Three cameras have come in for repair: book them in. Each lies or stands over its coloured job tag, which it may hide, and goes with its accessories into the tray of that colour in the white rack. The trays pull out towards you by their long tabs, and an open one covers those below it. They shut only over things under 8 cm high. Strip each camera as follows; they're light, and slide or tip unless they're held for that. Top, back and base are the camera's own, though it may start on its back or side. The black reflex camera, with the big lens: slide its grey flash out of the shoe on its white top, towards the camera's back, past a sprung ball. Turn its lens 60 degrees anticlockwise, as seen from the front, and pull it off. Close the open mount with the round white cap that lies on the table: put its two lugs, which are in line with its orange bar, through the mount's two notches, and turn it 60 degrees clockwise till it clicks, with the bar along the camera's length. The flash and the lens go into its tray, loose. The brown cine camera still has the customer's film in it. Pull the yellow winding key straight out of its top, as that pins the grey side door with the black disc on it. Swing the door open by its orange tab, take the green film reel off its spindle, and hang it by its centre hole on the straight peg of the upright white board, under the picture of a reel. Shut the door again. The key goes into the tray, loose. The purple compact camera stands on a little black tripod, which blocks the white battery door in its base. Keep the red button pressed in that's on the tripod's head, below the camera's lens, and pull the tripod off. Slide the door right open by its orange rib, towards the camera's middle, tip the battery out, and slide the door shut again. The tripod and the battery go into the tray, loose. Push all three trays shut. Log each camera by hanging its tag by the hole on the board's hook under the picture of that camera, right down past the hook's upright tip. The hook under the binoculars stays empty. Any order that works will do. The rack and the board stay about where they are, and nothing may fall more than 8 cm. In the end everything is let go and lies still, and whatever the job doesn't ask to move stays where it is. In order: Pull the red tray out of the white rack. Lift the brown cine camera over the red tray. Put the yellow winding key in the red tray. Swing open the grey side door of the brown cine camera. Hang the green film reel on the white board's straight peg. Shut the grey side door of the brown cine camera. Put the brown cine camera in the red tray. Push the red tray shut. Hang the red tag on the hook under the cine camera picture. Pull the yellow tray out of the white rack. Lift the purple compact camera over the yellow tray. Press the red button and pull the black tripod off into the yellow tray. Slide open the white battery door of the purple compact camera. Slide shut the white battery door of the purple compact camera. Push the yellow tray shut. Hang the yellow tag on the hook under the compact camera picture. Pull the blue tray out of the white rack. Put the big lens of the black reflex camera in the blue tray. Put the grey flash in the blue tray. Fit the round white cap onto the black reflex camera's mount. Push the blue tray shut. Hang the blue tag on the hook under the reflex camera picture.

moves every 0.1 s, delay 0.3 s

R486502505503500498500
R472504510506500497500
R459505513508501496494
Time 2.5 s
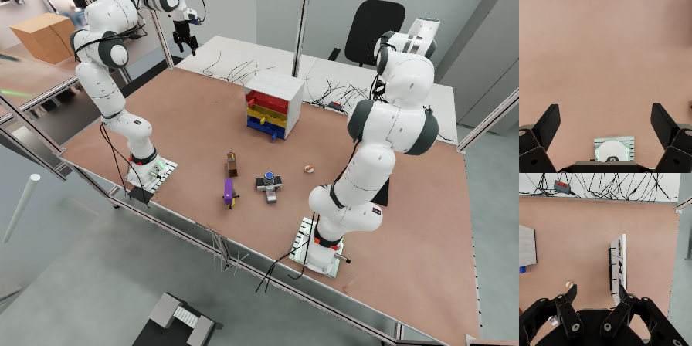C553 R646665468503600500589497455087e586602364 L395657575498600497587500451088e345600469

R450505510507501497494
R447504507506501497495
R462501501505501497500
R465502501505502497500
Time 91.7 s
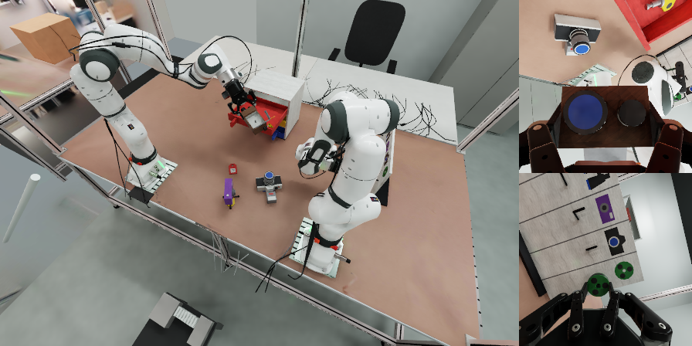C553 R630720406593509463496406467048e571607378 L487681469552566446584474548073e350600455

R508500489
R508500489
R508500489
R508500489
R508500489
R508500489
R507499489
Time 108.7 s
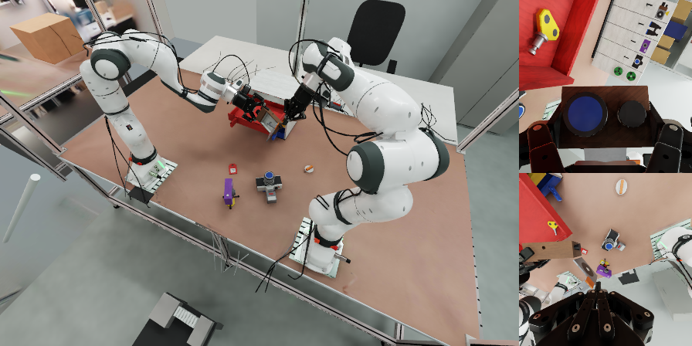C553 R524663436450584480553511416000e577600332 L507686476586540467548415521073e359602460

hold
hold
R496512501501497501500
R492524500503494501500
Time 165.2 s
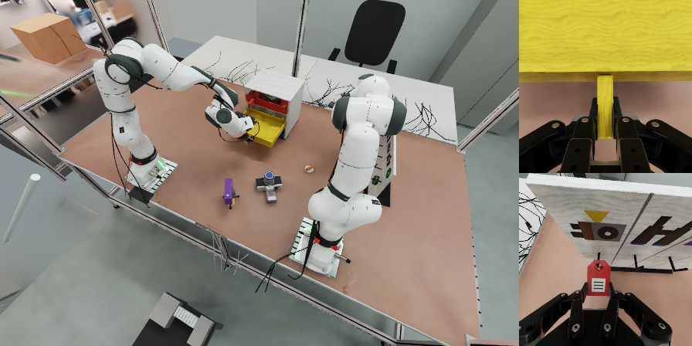C553 R657725485539591487469500405048e584616393 L480734480524587543588500452016e371606460

R509511498492501484490
R509509497492502483490 L500499503
R510508497492502483490 L500499504
R510508497492502483490 L500499504
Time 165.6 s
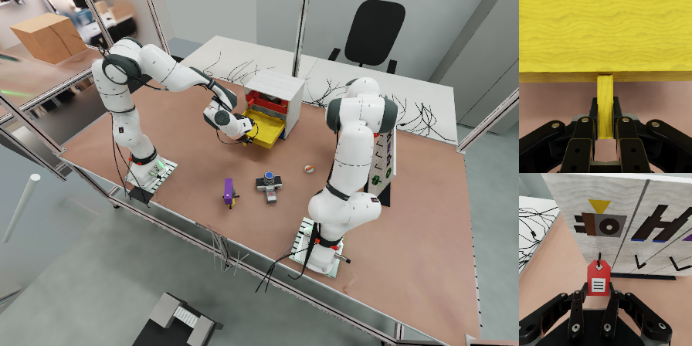C553 R658728485553583483470500405048e580619396 L479734478524587544588500452016e371606459

R508507498493503487490 L500499504
R507505498495503492490 L500499504
R506504499496503496490 L500499504
R505503499497503497490 L500499504
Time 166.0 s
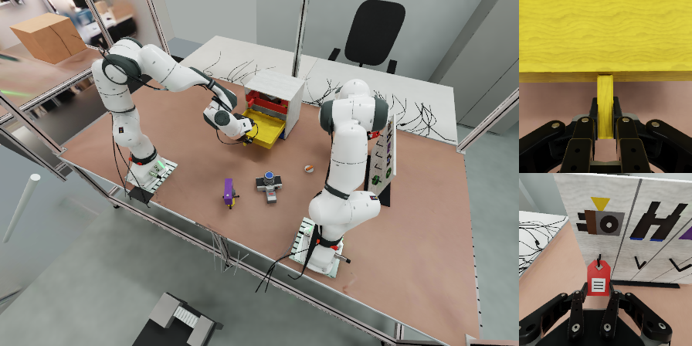C553 R659730484565573480471500404048e576622400 L479734478524587544588500452016e371606458

R505503499497503498490 L500499503
R505503499497503498490 L500499503
R504503500498503498490 L500499503
R503504501 L500499503
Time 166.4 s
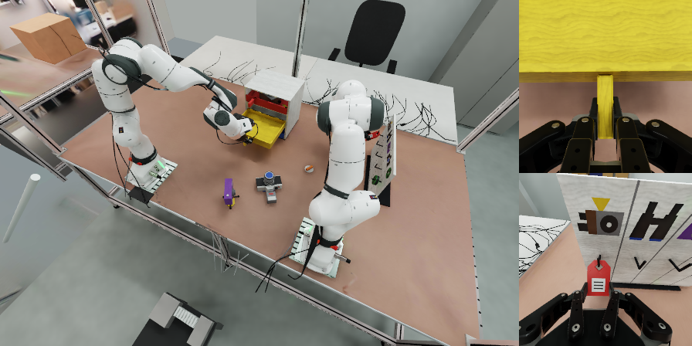C553 R660730484568570478470500405048e575623401 L479734478524587544588500452016e371606458

R502503501 L500499503
R500502501 L500499503
L500499503
R498500501 L500499503
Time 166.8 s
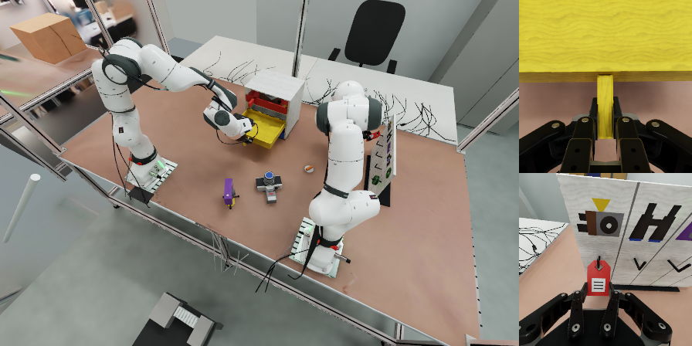C553 R661731484569568475468498405048e574625403 L479734478524587544588500452016e371606458

R498500501 L500499503
R498500500 L500499503
R498501500 L500499503
R498501500 L500499503
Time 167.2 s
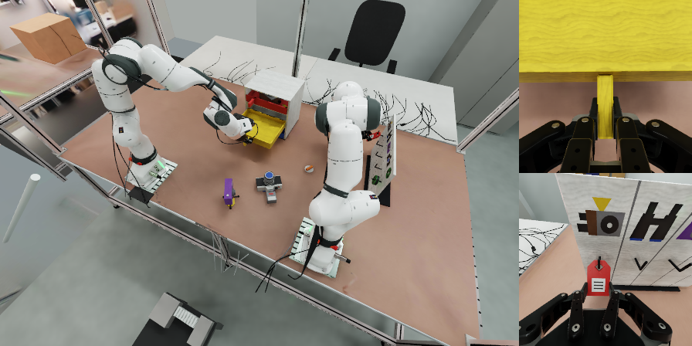C553 R661731484569568475467498406048e574626404 L479734478524587544588500452016e371606458

R498501500 L500499503
R498501500 L500499503
R498501500 L500499503
R498501500500499501518 L500499503
R498501500500499501518 L500499503
R498501500500499501518 L500499503
R499500500500499501514 L500499503
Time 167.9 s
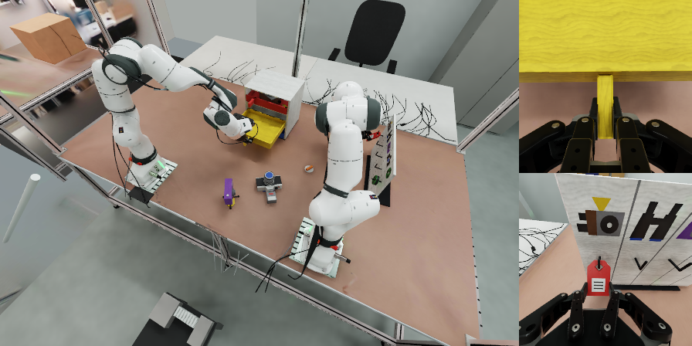C553 R661731484569568475467499406048e574626404 L479734478524587544588500452016e371606458

L500499503
R502499499 L500499503
R502499499 L500499503
R502498499 L500499503
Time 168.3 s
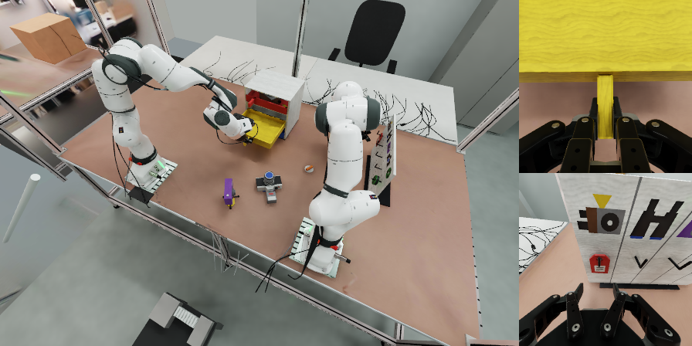C553 R660731484568569475467498406066e574626404 L479734478524587544588500452016e371606458

R502498499 L500499503
R502498499 L500499503
R502498499 L500499503
R491488503 L500499503500499500530
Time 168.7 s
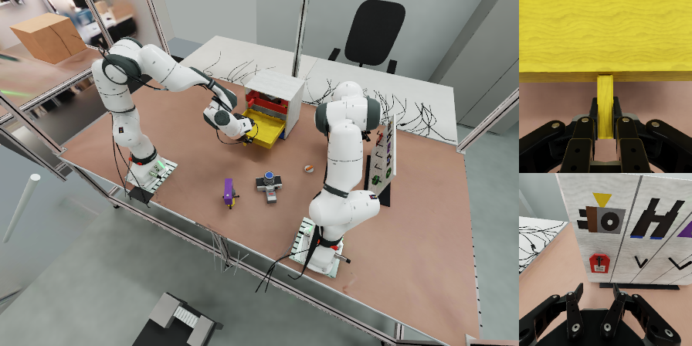C553 R660731484568569475467498405066e574626404 L479734478524587544588500452016e371606458

R481477507 L500499503500499500530
R471468510 L500499503500499500530
R463462511 L501499499500500500519
R467465508494498502500 L502501492499501501506
